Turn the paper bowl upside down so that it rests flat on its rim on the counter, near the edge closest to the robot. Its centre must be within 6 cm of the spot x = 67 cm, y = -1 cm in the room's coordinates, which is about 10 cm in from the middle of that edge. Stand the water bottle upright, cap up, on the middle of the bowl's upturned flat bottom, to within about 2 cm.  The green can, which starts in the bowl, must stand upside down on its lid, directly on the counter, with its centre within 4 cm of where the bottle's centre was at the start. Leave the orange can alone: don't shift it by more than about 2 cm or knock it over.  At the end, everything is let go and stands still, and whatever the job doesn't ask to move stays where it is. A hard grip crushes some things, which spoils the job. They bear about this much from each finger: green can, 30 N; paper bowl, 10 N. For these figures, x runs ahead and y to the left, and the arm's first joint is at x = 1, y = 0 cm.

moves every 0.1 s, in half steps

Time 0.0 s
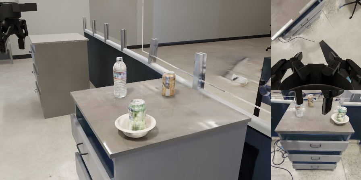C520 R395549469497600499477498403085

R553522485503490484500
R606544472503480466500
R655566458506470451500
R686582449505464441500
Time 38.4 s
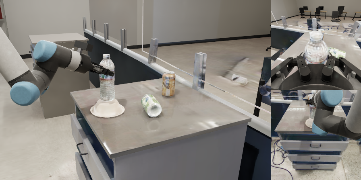C520 R473578507568543560566501425060

R499510494
R500504496
hold
hold
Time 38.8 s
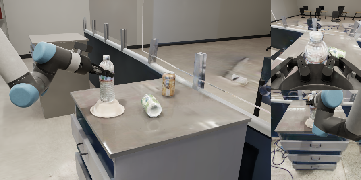C520 R473579507568543560566500425060

hold
hold
R502500498500500498525
R502500498500500498525
R476482476500500500525
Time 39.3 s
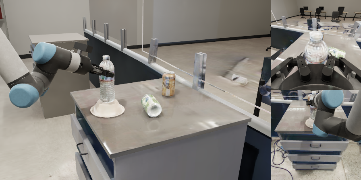C520 R473578506568542560566500425065

R449466452498498500525
R433464428490486503514
R426470410480474506500
R453496408465452511500
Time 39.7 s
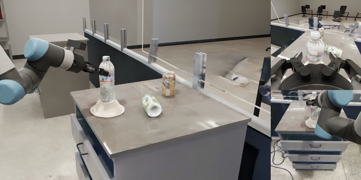C520 R466575499564546562570498429084

R484522409453436516500
R535544420444422519500
R574556431438412522500
R622560447436408522500
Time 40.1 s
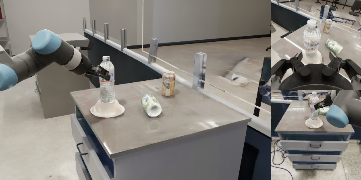C520 R468580489544563565587490451084

R657562460434406524500
R686562473436408524500
R706560485438412524500
R711556499444420521500
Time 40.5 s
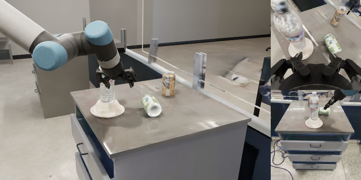C520 R487586485519580558598490483084

R710552509449428519500
R684548517459442516500
R661546521467454513500
R612538522477468510500
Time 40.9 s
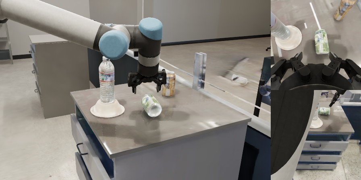C520 R514592486497591542599497514084

R572534520484480505500
R537524515490488505500
R517516510494494503500
R507510507
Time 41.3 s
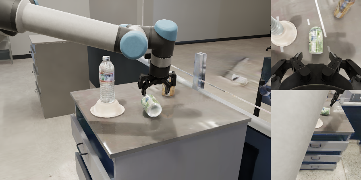C520 R521595487493593537598499520084

R501506506
R498504504
R496504504
R496504504
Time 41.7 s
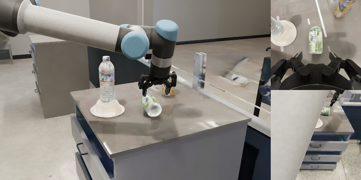C520 R521596487493593537598500521084

R496502504
hold
hold
hold
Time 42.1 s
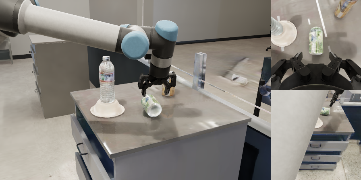C520 R521596488492593536598500521084

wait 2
R499536510
R498574522502498500500
R495602533
R492620541
R492612541
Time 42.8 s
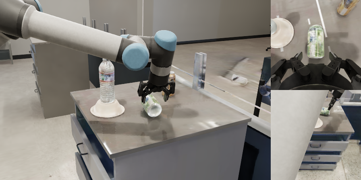C520 R520606491492593537598500522084

R491600537
R493576529
R494554521
R495534512
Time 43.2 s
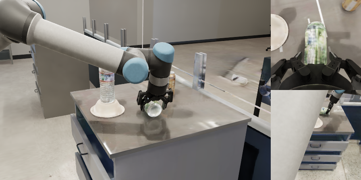C520 R520616495492593537598500522084

R497522508
R496512504500500500478
R498508502500500500478
R498506502500500500478
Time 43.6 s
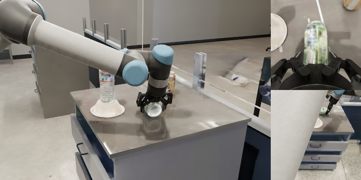C520 R519618495492593537598500522077

R498504502
R498504502500500500493
hold
R498468500
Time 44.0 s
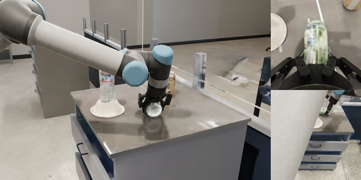C520 R519618496492593537598500522062

R498434500
R500404500
R502380500
R504390500
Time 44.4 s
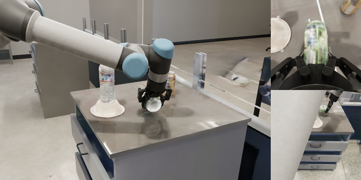C520 R519612496491593537598501522062

R504408500
R504432500
R504452500
R504466500
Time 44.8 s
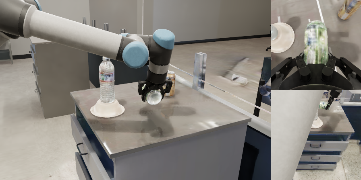C520 R519604496491593537598501522062

R504472500
R504476500
R504480500
R504486500
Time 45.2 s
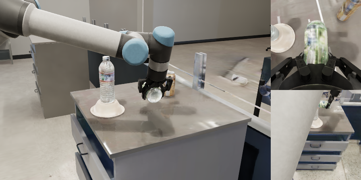C520 R519602496491593537598500522062

R502492500
hold
hold
R500504498
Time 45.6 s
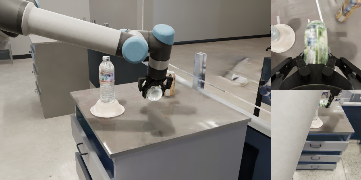C520 R519600496492593537598500522062

R500504498
R500504498
R500504498
R500504498
R500504498
R500504498
R500504500
R479462534495492492500
R458420568490484483500
R439390602481470466500
R425370627473458450500
R420382636466444435500
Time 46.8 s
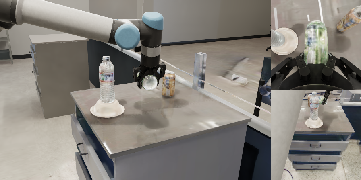C520 R514590506500595530594490532062

R418396638461434423500
R424422632456428416500
R427444625454424412500
R432466617451422408500
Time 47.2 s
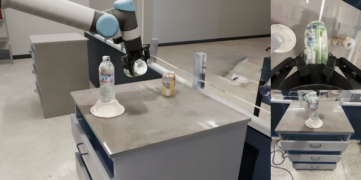C520 R506581520521596518577472557062

R438482608451422408500
R441496602451422406500
R442506596451422406500
R444518589451422406500
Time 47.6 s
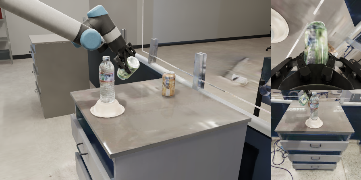C520 R499580534556582512535464586062

R446526587451422408500
R447540583451422408500
R447552581451422408500
R452564573454428416500
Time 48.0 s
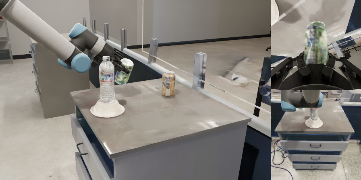C520 R494583543576562519497474597062

R456576564459436423500
R464580547469452443500
R471582533478466460500
R480568520486480475500
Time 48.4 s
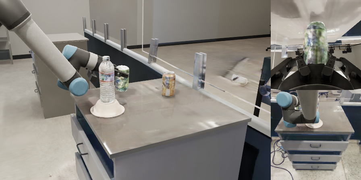C520 R490592550586541531468495595062

R487554513493488487500
R491536509495494494500
R495522507
R494512505
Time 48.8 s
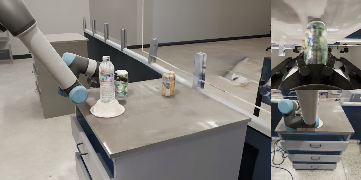C520 R489597551586538534464500593062

R496508504
R496506504
R496504504
R498502504
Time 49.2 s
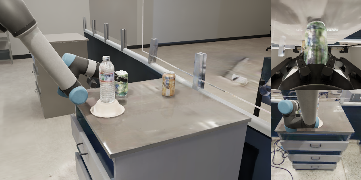C520 R488598551586538534463500593062

hold
hold
hold
hold
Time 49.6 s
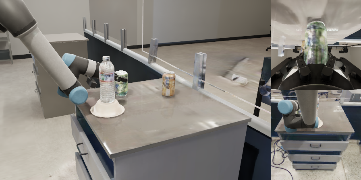C520 R488598552586538534463500593062

R500500498500500500522
R500500498500500500522
R471482487500500500522
R440462475500500500522
